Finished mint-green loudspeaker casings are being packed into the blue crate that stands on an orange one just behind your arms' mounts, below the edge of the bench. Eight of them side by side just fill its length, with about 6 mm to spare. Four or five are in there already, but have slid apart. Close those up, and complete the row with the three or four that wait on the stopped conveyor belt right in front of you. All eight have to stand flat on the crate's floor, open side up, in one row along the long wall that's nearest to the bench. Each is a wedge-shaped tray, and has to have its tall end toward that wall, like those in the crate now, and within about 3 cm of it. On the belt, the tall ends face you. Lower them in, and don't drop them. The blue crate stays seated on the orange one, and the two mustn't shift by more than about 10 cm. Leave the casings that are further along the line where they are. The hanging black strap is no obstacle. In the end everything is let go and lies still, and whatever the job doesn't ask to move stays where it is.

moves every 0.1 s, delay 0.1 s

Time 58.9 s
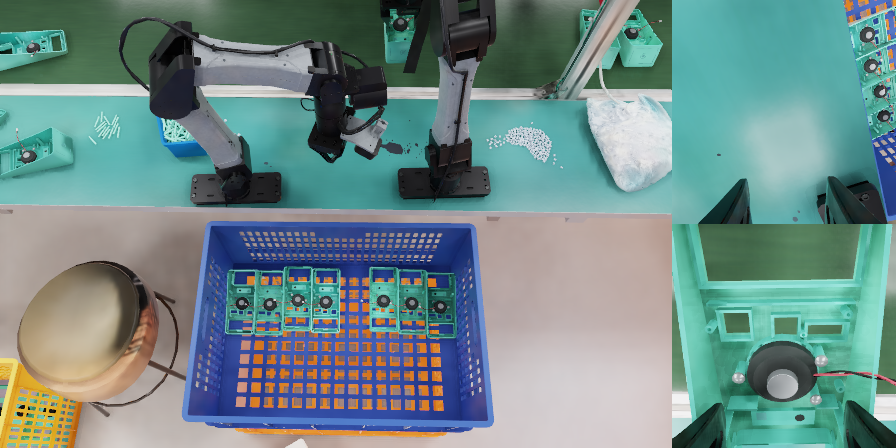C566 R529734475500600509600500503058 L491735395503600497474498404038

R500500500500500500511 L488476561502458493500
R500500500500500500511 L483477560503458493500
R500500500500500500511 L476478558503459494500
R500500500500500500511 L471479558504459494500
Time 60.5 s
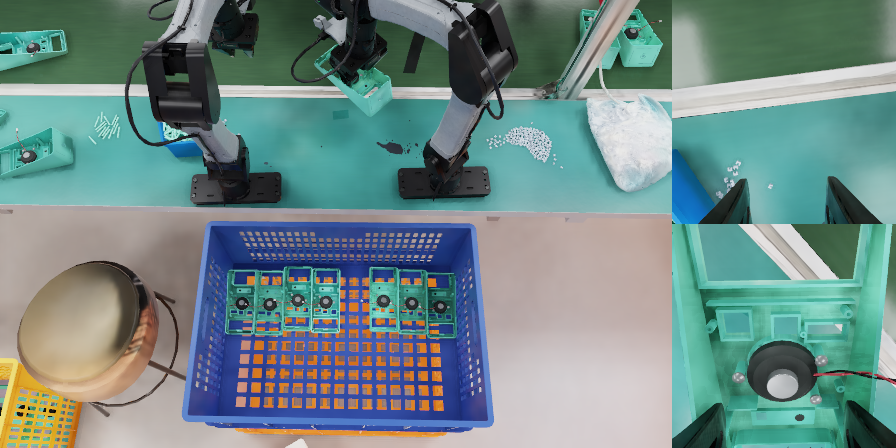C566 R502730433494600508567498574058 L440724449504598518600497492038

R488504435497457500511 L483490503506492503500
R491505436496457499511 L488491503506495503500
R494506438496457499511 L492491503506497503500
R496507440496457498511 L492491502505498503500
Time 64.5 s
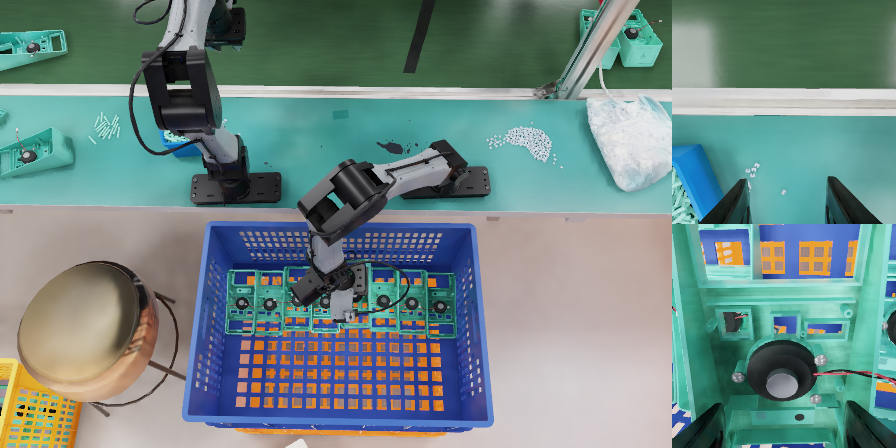C566 R502820344527596503404527502058 L435722450500597524600500502038

R502500502501500500511
R501500501501500500511
R501500501501500500511
R500503500500500500511
R500506500500499500511
R500507500500499500511
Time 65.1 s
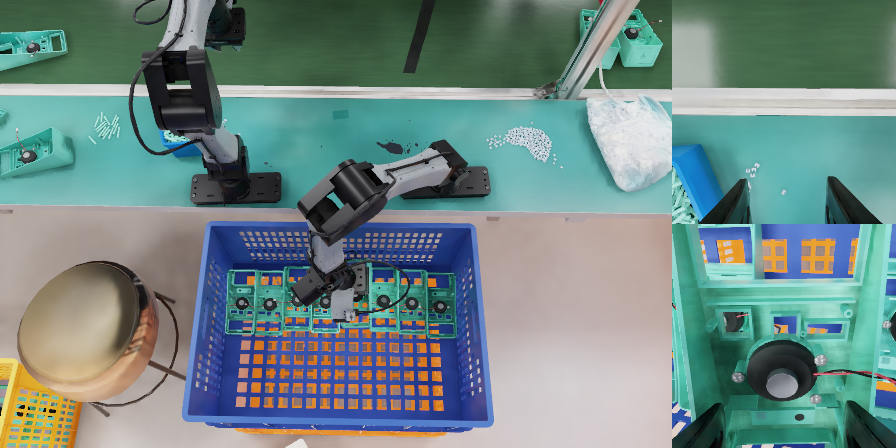C566 R503820345527596504404527502058 L435722450500597524600500502038

R498507498500499501511
R495507496499499502511
R494507495499499502511
R493507495499499502511
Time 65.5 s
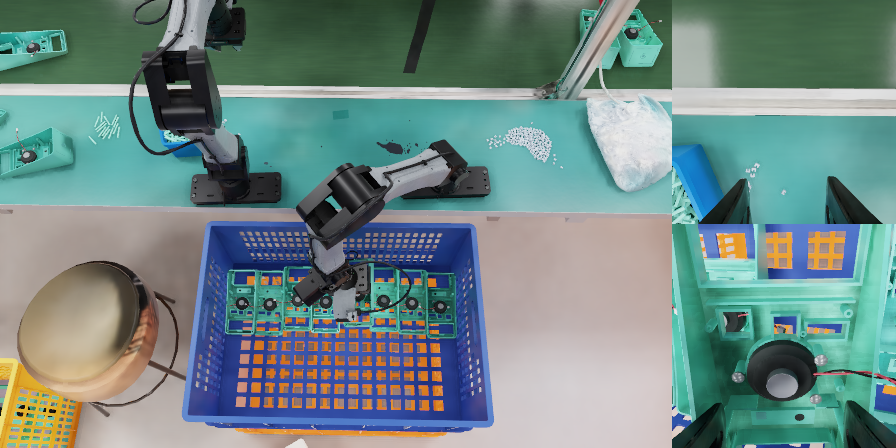C566 R504822346528596504404528502058 L435722450500597524600500502038

R492508495499499502511
R492507495499499502511
R490505496499499502511
R487503496499499503511
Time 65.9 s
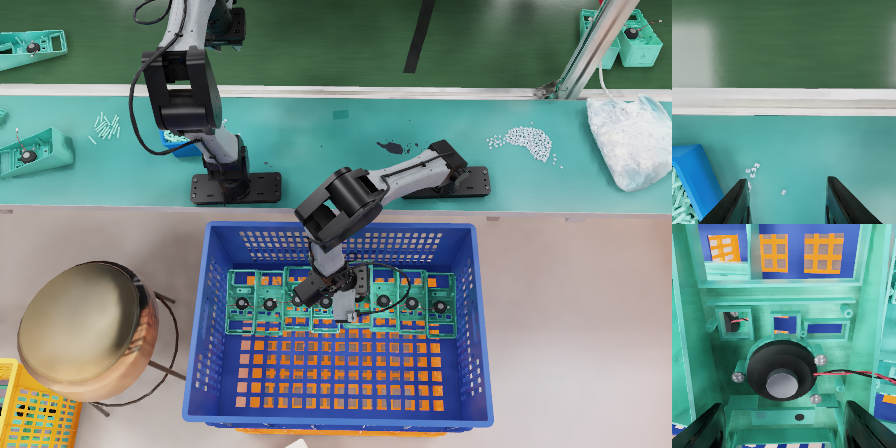C566 R504825346528596504404528502058 L435722450500597524600500502038

R487502496499500503511
R487502497500500503511
R488502498500500503511
R489502498500499504511
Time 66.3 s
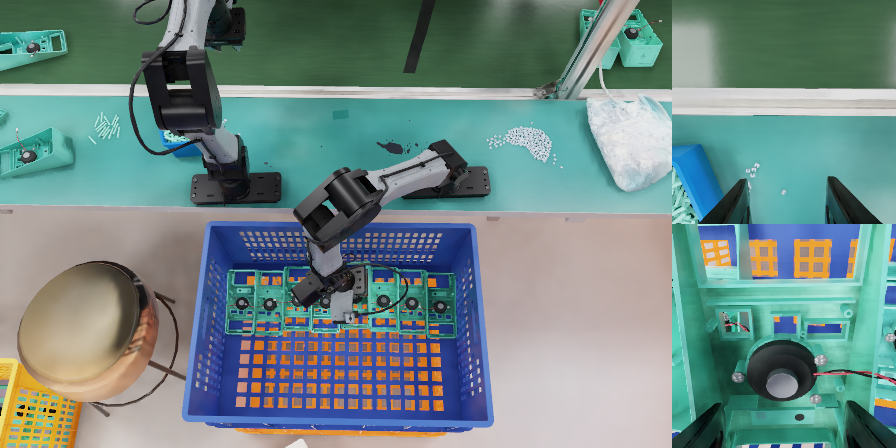C566 R502825345527596503404527502058 L435722450500597524600500502038

R491503499500499506511
R493505499501499509511
R497507501502499511511
R496506501502500511511
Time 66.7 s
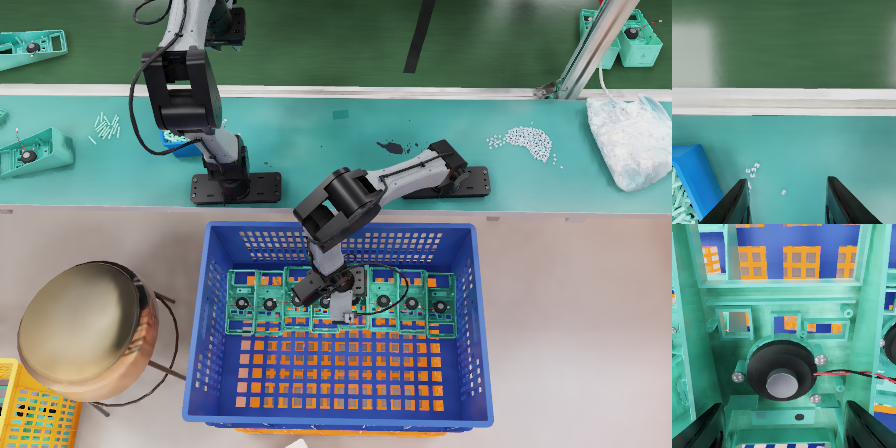C566 R501826344523597501403523501058 L435722450500597524600500502038

R497506501503500511511
R497506501503500510511
R497507501504500510511
R498508502504501510511
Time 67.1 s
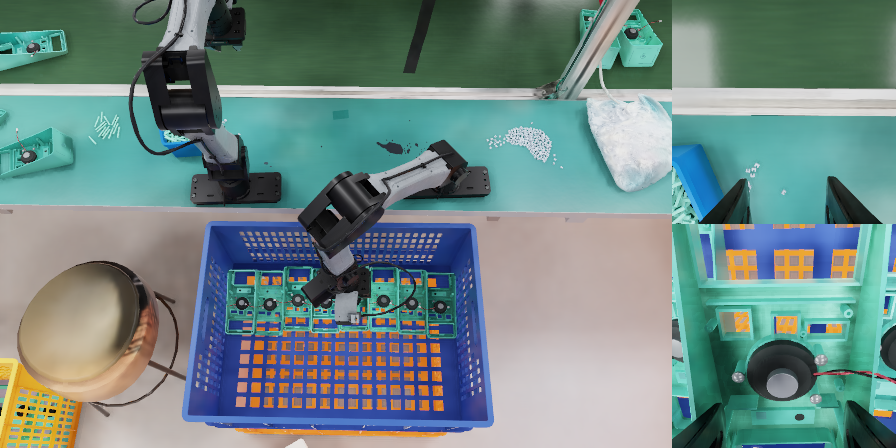C566 R502829344514599501401514501058 L435722450500597524600500502038

R497506502504501508511
R498506503503501507511
R498506502503501507511
R499508502503501507511
